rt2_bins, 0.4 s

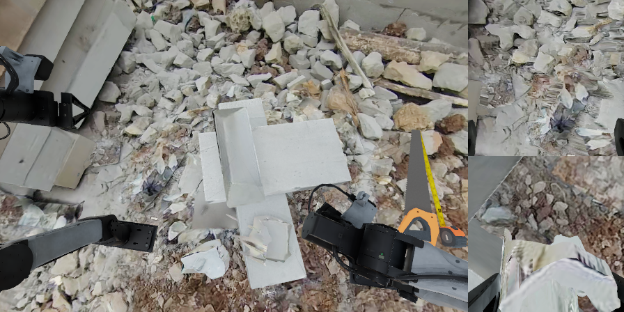R 114 -211 199, 32 -3 -95, -52 -84 -15, 73. L 272 450 416, 48 2 -88, 0 -100 -2, 98. Camera 61 -2 822, 32 11 -94, 13 -99 -7

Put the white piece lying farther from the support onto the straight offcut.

0 141 163 179 128 125 186 173 128 128 128 128 128 128 0
